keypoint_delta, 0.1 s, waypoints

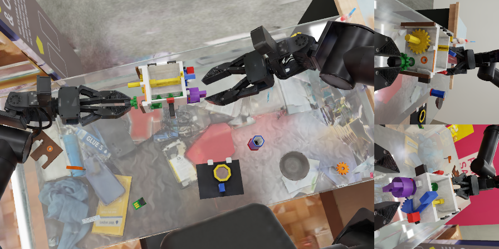R 54 893 270, -85 48 -22, -12 23 97, 48. L -156 911 239, 96 25 10, 12 -10 -99, 17. Camera 961, 0 98 20, 100 0 0

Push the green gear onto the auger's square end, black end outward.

R490508497499499495498500504 L500500500498502516502499483
